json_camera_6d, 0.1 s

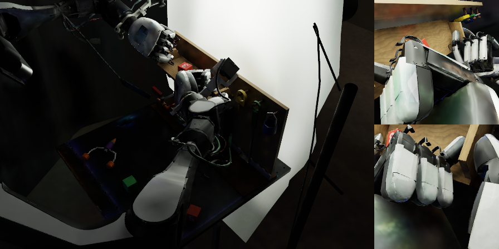R 84 -75 914, 56 26 78, 59 53 -60, 8, tips 37 88 62, 38 53 68, 24 73 2, 39 70 -12, 51 69 -27. L -58 -205 1059, 43 42 80, 58 54 -60, 8, tips 13 -91 84, 11 -57 84, 14 -77 23, 30 -77 13, 48 -76 3. Camera 775, 0 -75 -67
{"right": {"position": [0.084, -0.075, 0.914], "rotation": [0.576, -0.804, -0.148, 0.593, 0.535, -0.602], "gripper": 0.008, "thumb": [0.037, 0.088, 0.062], "index": [0.038, 0.053, 0.068], "middle": [0.024, 0.073, 0.002], "ring": [0.039, 0.070, -0.012], "little": [0.051, 0.069, -0.027]}, "left": {"position": [-0.058, -0.205, 1.059], "rotation": [0.690, -0.724, 0.011, 0.582, 0.545, -0.604], "gripper": 0.008, "thumb": [0.013, -0.091, 0.084], "index": [0.011, -0.057, 0.084], "middle": [0.014, -0.077, 0.023], "ring": [0.030, -0.077, 0.013], "little": [0.048, -0.076, 0.003]}}

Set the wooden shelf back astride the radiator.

{"right": {"position": [0.093, -0.068, 0.925], "rotation": [0.586, -0.796, -0.150, 0.586, 0.544, -0.601], "gripper": 0.000, "thumb": [0.037, 0.088, 0.062], "index": [0.038, 0.053, 0.068], "middle": [0.024, 0.073, 0.002], "ring": [0.039, 0.070, -0.012], "little": [0.051, 0.069, -0.027]}, "left": {"position": [-0.047, -0.198, 1.069], "rotation": [0.687, -0.726, 0.014, 0.585, 0.543, -0.602], "gripper": 0.000, "thumb": [0.013, -0.091, 0.084], "index": [0.011, -0.057, 0.084], "middle": [0.014, -0.077, 0.023], "ring": [0.030, -0.077, 0.013], "little": [0.048, -0.076, 0.003]}}
